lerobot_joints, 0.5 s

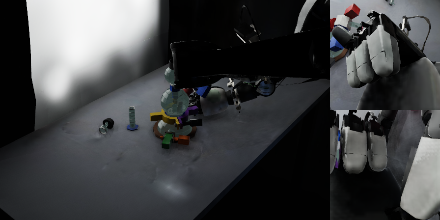R joints -57 -84 75 -164 -38 11, 506 -123 20, 64 -30 -71, -38 -92 5, 30, tips 43 102 69, 46 45 74, 27 74 5, 40 74 -9, 51 73 -27. L joints 25 -88 27 85 71 80, 361 20 221, 59 60 -54, 40 -80 -46, 29, tips 36 -101 69, 35 -45 71, 12 -75 5, 24 -76 -10, 38 -77 -26. Camera -248 942 737, 56 -66 -51, -76 -65 0
{"right_j1.pos": -56.6, "right_j2.pos": -84.2, "right_j3.pos": 74.8, "right_j4.pos": -164.2, "right_j5.pos": -38.5, "right_j6.pos": 11.2, "right_grip.pos": 31, "right_thumb_x.pos": 43.2, "right_thumb_y.pos": 101.6, "right_thumb_z.pos": 68.7, "right_index_x.pos": 45.6, "right_index_y.pos": 45.4, "right_index_z.pos": 73.9, "right_middle_x.pos": 26.9, "right_middle_y.pos": 74.4, "right_middle_z.pos": 4.5, "right_ring_x.pos": 40.3, "right_ring_y.pos": 74.3, "right_ring_z.pos": -8.8, "right_little_x.pos": 51.3, "right_little_y.pos": 72.9, "right_little_z.pos": -27.1, "left_j1.pos": 25.5, "left_j2.pos": -87.6, "left_j3.pos": 26.8, "left_j4.pos": 85.3, "left_j5.pos": 71.2, "left_j6.pos": 80.3, "left_grip.pos": 31, "left_thumb_x.pos": 35.5, "left_thumb_y.pos": -100.6, "left_thumb_z.pos": 69.1, "left_index_x.pos": 35.0, "left_index_y.pos": -45.1, "left_index_z.pos": 70.8, "left_middle_x.pos": 12.3, "left_middle_y.pos": -74.6, "left_middle_z.pos": 4.9, "left_ring_x.pos": 24.2, "left_ring_y.pos": -76.4, "left_ring_z.pos": -9.7, "left_little_x.pos": 38.0, "left_little_y.pos": -77.5, "left_little_z.pos": -25.8}

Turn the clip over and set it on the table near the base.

{"right_j1.pos": -56.2, "right_j2.pos": -83.4, "right_j3.pos": 74.2, "right_j4.pos": -162.7, "right_j5.pos": -39.3, "right_j6.pos": 10.7, "right_grip.pos": 0, "right_thumb_x.pos": 43.6, "right_thumb_y.pos": 93.3, "right_thumb_z.pos": 66.6, "right_index_x.pos": 45.3, "right_index_y.pos": 52.7, "right_index_z.pos": 71.4, "right_middle_x.pos": 26.8, "right_middle_y.pos": 74.4, "right_middle_z.pos": 4.5, "right_ring_x.pos": 40.3, "right_ring_y.pos": 74.3, "right_ring_z.pos": -8.9, "right_little_x.pos": 51.3, "right_little_y.pos": 72.9, "right_little_z.pos": -27.1, "left_j1.pos": 24.7, "left_j2.pos": -86.7, "left_j3.pos": 26.8, "left_j4.pos": 84.8, "left_j5.pos": 70.1, "left_j6.pos": 80.4, "left_grip.pos": 37, "left_thumb_x.pos": 35.7, "left_thumb_y.pos": -99.7, "left_thumb_z.pos": 68.9, "left_index_x.pos": 35.0, "left_index_y.pos": -46.0, "left_index_z.pos": 70.5, "left_middle_x.pos": 12.3, "left_middle_y.pos": -74.6, "left_middle_z.pos": 4.9, "left_ring_x.pos": 24.2, "left_ring_y.pos": -76.4, "left_ring_z.pos": -9.7, "left_little_x.pos": 37.9, "left_little_y.pos": -77.4, "left_little_z.pos": -25.9}
